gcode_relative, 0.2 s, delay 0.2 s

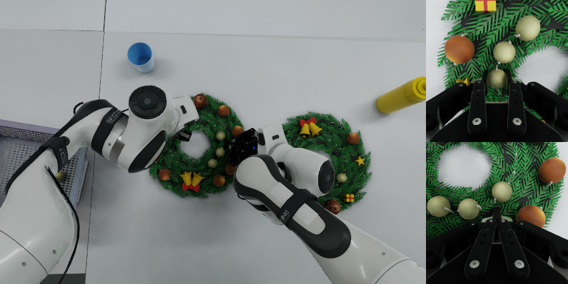R 556 -58 31, 30 54 -79, 87 -48 0, 0. L 582 122 33, 0 1 -100, -35 -94 -1, 28. Camera 435 1 867, 15 -1 -99, 2 -100 1

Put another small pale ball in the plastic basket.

T1 G91 G1 X0.0 Y0.0 Z0.0 A0.0 B0.0 C0.0 S0.3
T2 G91 G1 X-0.2 Y0.1 Z9.4 A0.0 B0.0 C0.0 S27.7
